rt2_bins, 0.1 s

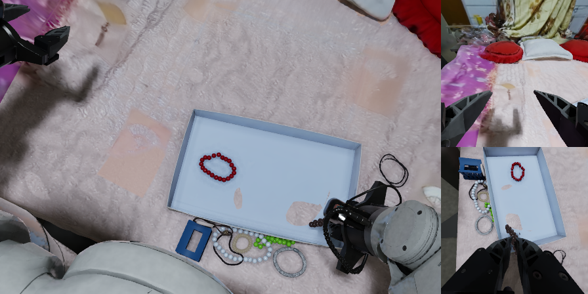R 258 -372 118, 17 32 -93, 98 -10 15, 9. L 369 210 239, 82 -9 -56, -11 -99 0, 79. Camera 56 -235 942, 29 12 -95, 37 -93 0

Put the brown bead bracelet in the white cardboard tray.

0 143 135 123 127 126 131 246 128 128 128 128 128 128 0
